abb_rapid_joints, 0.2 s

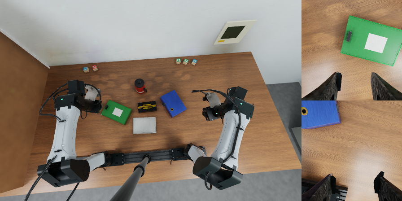R joints -34 74 71 -78 -9 -46, 209 -354 215, 21 4 -98, 21 -98 0, 57. L joints 6 83 76 -70 4 19, 294 265 204, 22 -6 -97, -23 -97 0, 43. Camera 55 -27 896, 34 -2 -94, -8 -100 -1
T_ROB_R: MoveAbsJ [-33.7,74.2,71.0,-78.1,-8.9,-45.6], vmax, fine, tool0;
T_ROB_R: g_MoveTo 57.2;
T_ROB_L: MoveAbsJ [5.8,82.7,76.0,-69.9,4.4,18.9], vmax, fine, tool0;
T_ROB_L: g_MoveTo 43.0;

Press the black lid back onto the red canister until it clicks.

T_ROB_R: g_MoveTo 57.0;
T_ROB_L: MoveAbsJ [10.8,77.4,72.3,-71.3,6.0,25.0], vmax, fine, tool0;
T_ROB_L: g_MoveTo 44.1;
